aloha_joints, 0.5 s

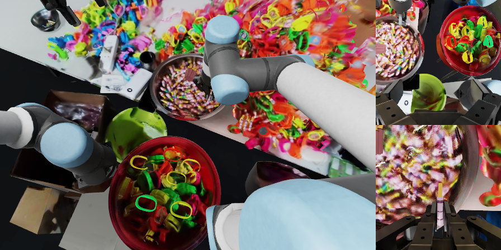R joints -212 -93 126 -126 -90 29, 328 -15 140, 5 2 -100, -8 -100 -2, 8. L joints -142 -119 100 -67 -119 80, 248 270 450, -17 -45 -88, -99 5 16, 85. Camera -90 -71 766, 41 14 -90, 32 -95 0
[-2.470, -2.075, 1.738, -1.164, -2.071, 1.388, 1.00, -3.697, -1.620, 2.195, -2.197, -1.576, 0.502, 0.09]

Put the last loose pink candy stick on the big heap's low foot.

[-2.470, -2.075, 1.738, -1.164, -2.071, 1.388, 1.00, -4.138, -1.834, 2.547, -2.413, -1.558, 0.002, 0.00]
